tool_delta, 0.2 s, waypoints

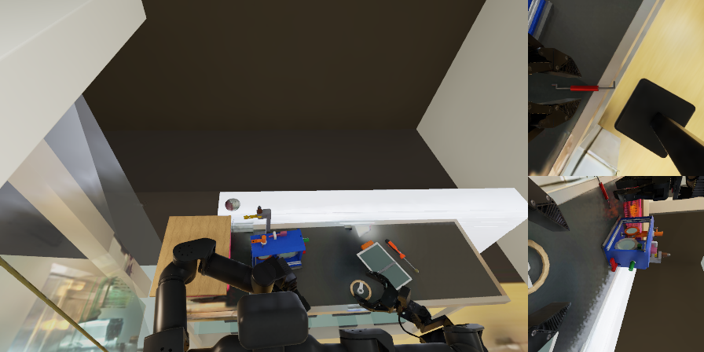R 413 1112 433, -74 27 62, 62 -9 78, 103. L 85 1119 367, 0 100 0, -85 0 -53, 35. Camera 1179, 1 73 68, 100 -2 0

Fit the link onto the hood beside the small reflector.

R440499456495501513499 L500499499500500500501
